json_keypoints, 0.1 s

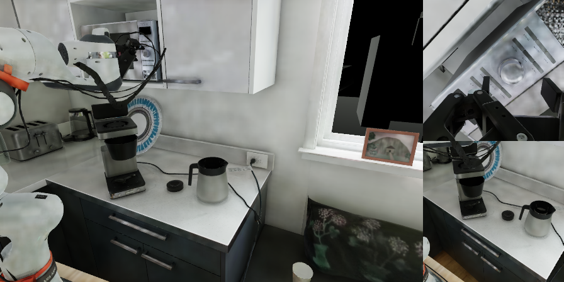R 630 -3 654, 99 -11 0, 8 71 -70, 63. Camera -294 -694 649, 87 33 -35, 35 -94 -2
{"arm": {"points": [510.4, 9.8, 653.8, 626.5, -32.4, 682.7, 632.8, 26.0, 624.6]}}

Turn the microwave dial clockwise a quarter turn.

{"arm": {"points": [529.1, 9.5, 652.2, 645.4, -32.3, 680.8, 651.5, 25.3, 623.2]}}
